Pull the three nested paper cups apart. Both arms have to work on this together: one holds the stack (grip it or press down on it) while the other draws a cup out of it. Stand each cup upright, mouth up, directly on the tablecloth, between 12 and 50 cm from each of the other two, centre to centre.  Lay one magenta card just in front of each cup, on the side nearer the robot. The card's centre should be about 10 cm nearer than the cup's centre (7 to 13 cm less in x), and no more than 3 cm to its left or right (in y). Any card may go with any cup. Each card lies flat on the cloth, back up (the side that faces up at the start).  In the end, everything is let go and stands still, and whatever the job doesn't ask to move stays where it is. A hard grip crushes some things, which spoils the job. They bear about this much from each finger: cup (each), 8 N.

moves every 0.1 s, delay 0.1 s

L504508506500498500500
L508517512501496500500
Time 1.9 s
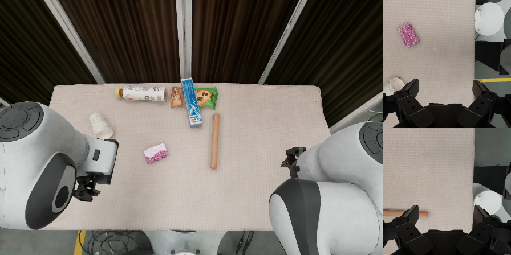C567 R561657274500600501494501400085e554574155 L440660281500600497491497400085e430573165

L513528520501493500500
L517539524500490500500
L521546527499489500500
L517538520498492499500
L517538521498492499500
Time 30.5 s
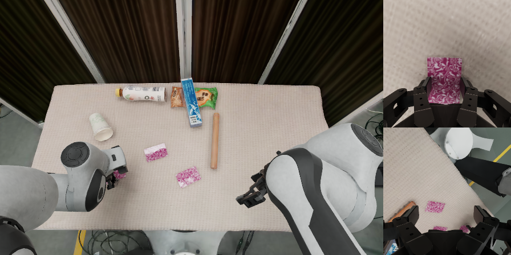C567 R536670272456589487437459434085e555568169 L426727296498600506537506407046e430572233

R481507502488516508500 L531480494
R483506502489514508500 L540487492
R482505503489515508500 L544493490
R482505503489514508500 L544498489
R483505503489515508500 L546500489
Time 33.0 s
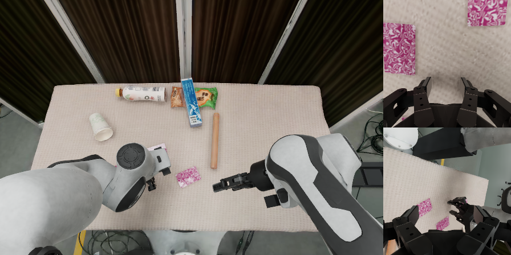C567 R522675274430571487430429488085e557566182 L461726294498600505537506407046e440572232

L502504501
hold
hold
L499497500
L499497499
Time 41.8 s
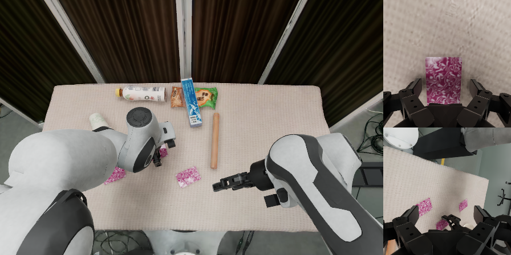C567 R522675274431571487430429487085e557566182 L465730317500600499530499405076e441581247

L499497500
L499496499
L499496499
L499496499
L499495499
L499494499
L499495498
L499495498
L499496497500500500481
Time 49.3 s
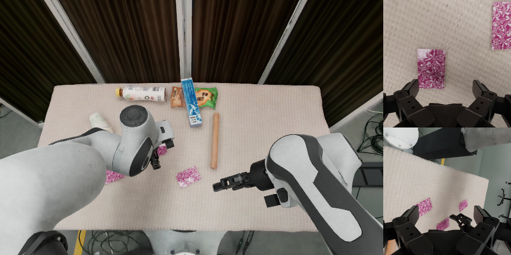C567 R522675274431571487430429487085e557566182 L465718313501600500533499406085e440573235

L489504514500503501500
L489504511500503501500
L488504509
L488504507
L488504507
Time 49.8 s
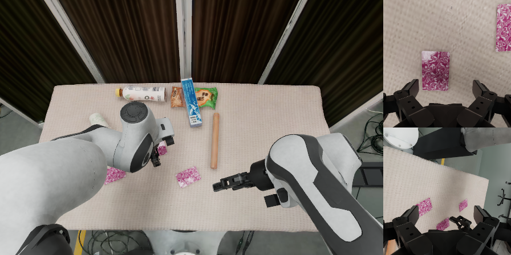C567 R522675274431571487430429487085e557566182 L465718315501600499533499405085e440574237

L489503507
L490503506
L493502505
L497502503
hold
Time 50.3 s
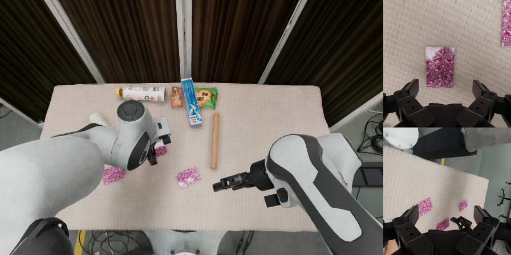C567 R522675274431571487430429487085e557566182 L462719317500600499531499405085e439575238

hold
hold
L501499499
L501499499
L501499499
L501499499
L501499499
L501499499
L501499499
L501499499
L501499499
L501499499
L501499499
L501499499
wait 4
L502504502500499500491
L504509505500500500491
L505516507500500500492
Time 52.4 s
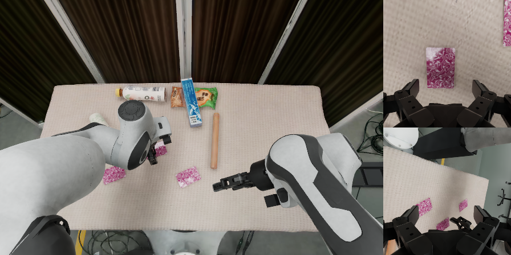C567 R522675274431571487430429487085e557566182 L462719317500600499530499405080e439575239

L505521509
L505524511
L504525513
L503522513
L502520512
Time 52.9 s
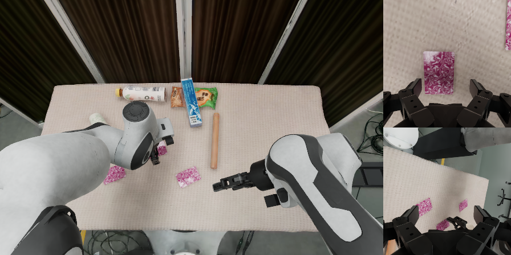C567 R522675274431571487430429487085e557566182 L464723317500600498530498405076e440577242

L501518511
L500517510
L500517510
L500515509
L500513509
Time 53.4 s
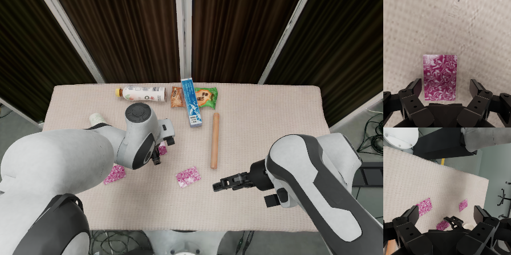C567 R522675274431571487430429487085e557566182 L464727318500600498530498405076e440579246

L500510509
L500509509
L499508509
L499508508
L499507507
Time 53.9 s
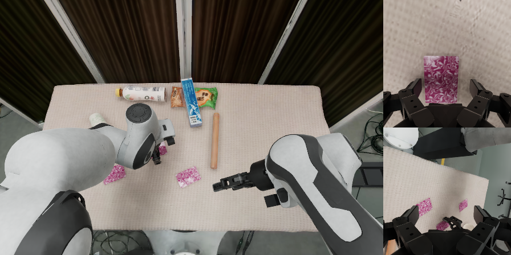C567 R522675274431571487430429487085e557566182 L465728319500600499530499405076e441580247

L500506504
L501503503
L501501501
hold
L500498499
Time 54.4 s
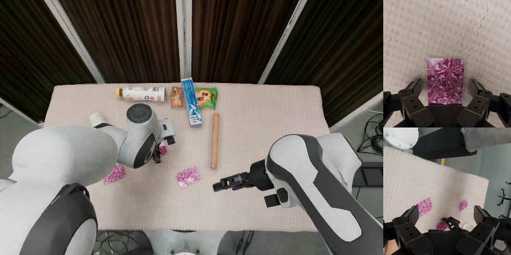C567 R522675274431571487430429487085e557566182 L465731321500600499530499405076e441582249

L499498499
L499498499
L499498499
L499498499
L499498499
L499498499
L500498499
L500498499
L500498499
L500498499
L500498499
L500498499
L500498499
L500498499
L500498498
L499499498
L499500497
L499500497
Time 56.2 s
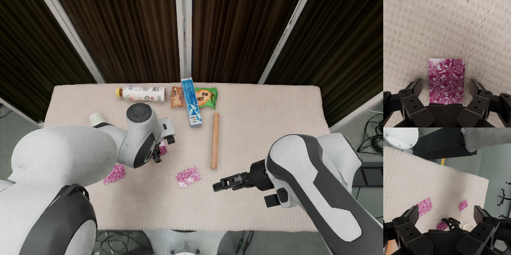C567 R522675274431571487430429487085e557566182 L465730321500600500530500405076e441582249

L499500497
hold
hold
hold
L500500500500500500481
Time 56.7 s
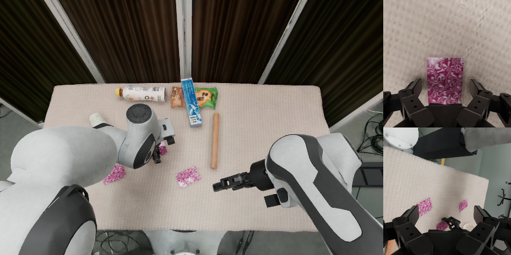C567 R522675274431571487430429487085e557566182 L464730320500600499530499405076e441582248

L500500500500500500481
L500501500500500500483
hold
L500501500500500500489
L500500501500500500489
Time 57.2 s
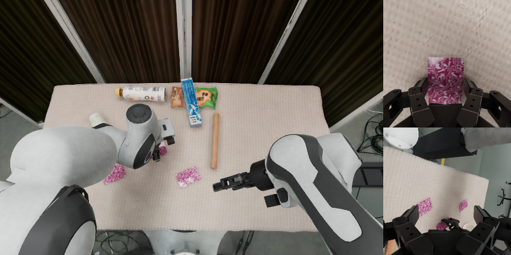C567 R522675274431571487430429487085e557566182 L464730320500600499530500405056e441581248

L500501501500500500491
L500502500500500500494
L500502500500500500494
L500502501500500500494
L500502501
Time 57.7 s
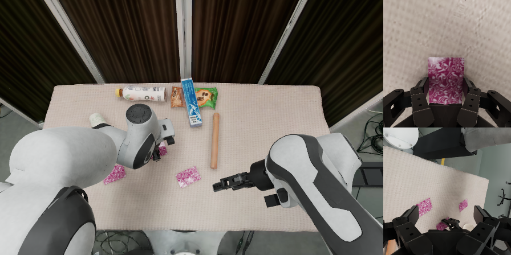C567 R522675274431571487430429487085e557566182 L464730320500600500530500405053e441581247

L501502501
L501502501
L501502501
L501502501
L501502501
L500493501
L500485500
L499479487
L498473473
L497475470
L497479459
L497483452
L497488450
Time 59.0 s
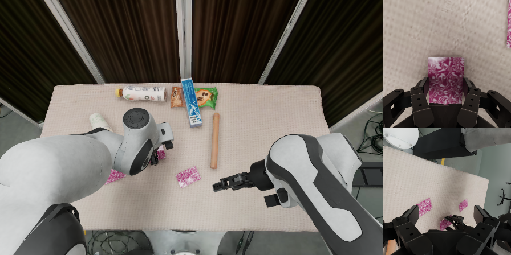C567 R522675274431571487430429487085e557566182 L463725314499600500530500404053e440577242

L499490462
L499494468
L500496473
L501499475
L502499477
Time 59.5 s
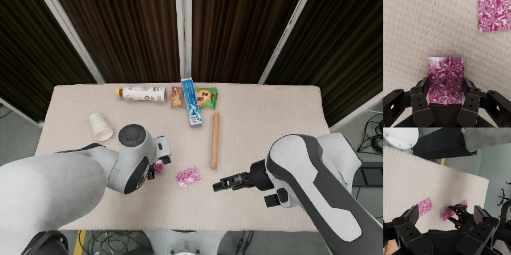C567 R522675274431571487430429487085e557566182 L461725301499600499529500404053e440573235

L503498481
L503498487
L503499491
L502500494
L502502495
